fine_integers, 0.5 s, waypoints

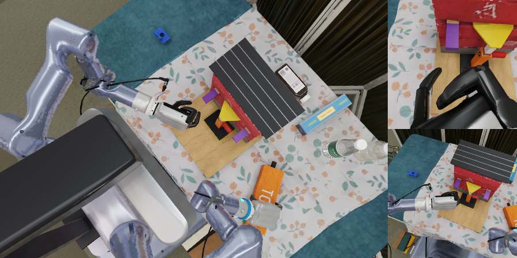R 388 -308 40, 50 29 -82, 53 -85 1, 76, tips -36 49 130, -36 140 138, -33 84 80, -50 84 71, -68 90 65. L 385 93 160, 60 -4 -80, 0 -100 5, 35, tips 47 62 130, 50 119 136, 39 83 80, 54 85 69, 70 91 59. Camera 247 -77 1108, 10 12 -99, 78 -62 0
38769,-30840,3964,-27457,-7888,-8758,7562,-3571,4901,13014,-3644,14035,13815,-3325,8404,7965,-4980,8417,7134,-6765,8982,6467,38514,9310,16008,29388,235,9824,3514,4671,6226,12955,5030,11934,13620,3939,8326,7980,5402,8475,6857,6995,9134,5903

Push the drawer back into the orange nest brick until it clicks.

38753,-30836,3963,-27450,-7906,-8772,2993,-3569,4861,13011,-3646,13995,13815,-3321,8405,7958,-4976,8418,7125,-6765,8982,6467,38984,9570,16367,29287,-402,11076,4226,4668,6282,12946,5028,11884,13604,3939,8326,7980,5403,8475,6858,6998,9134,5907
